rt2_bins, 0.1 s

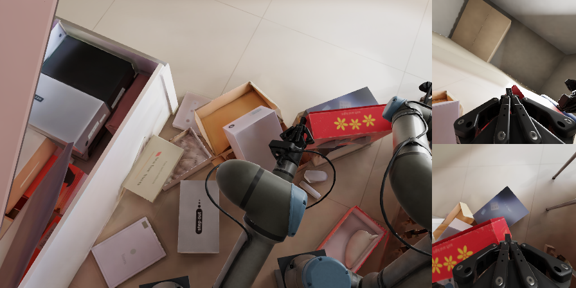R 462 -671 423, 30 14 -94, -39 -88 -26, 0. L 514 -339 430, 83 -56 1, -47 -69 55, 0. Camera 52 63 1579, 35 -7 -93, -18 -98 0

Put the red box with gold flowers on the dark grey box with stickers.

0 126 124 126 129 128 127 254 127 124 126 128 129 127 255
